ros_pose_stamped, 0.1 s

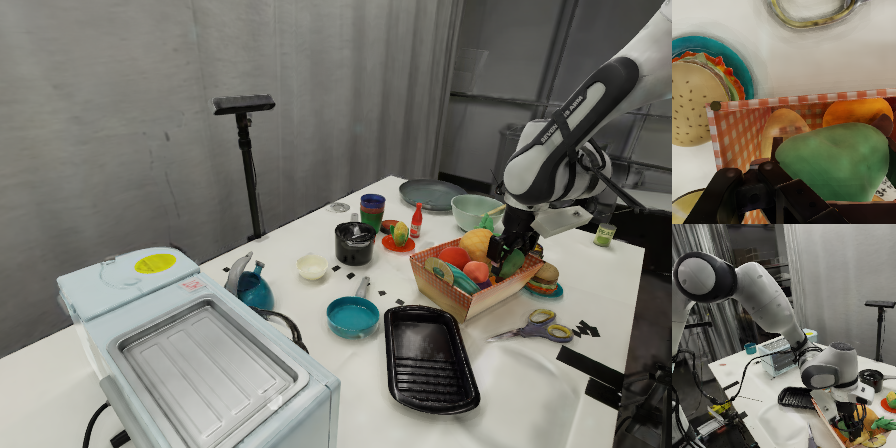R 497 -264 76, 0 0 -100, 39 92 0, 70. Camera 365 543 561, 56 -68 -47, -77 -64 2
pose: {position: {x: 0.4975, y: -0.2643, z: 0.0762}, orientation: {x: -0.199, y: -0.980, z: -0.001, w: 0.002}}
gripper: {position: 0.0705}

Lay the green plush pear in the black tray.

pose: {position: {x: 0.4967, y: -0.2640, z: 0.0803}, orientation: {x: -0.198, y: -0.980, z: -0.001, w: 0.002}}
gripper: {position: 0.0304}
